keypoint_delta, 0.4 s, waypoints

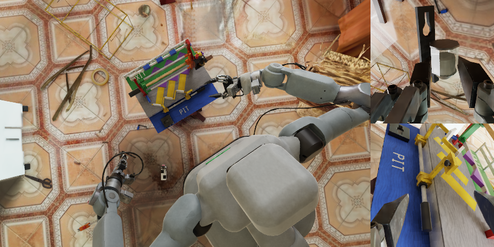R 109 1147 220, -91 41 -12, -35 -56 75, 70. L -295 1181 -103, -1 87 49, -57 40 -72, 26. Camera 1533, 0 100 5, 100 0 0

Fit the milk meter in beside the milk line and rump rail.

R500500500502503497498498503 L602484541570463555525472518
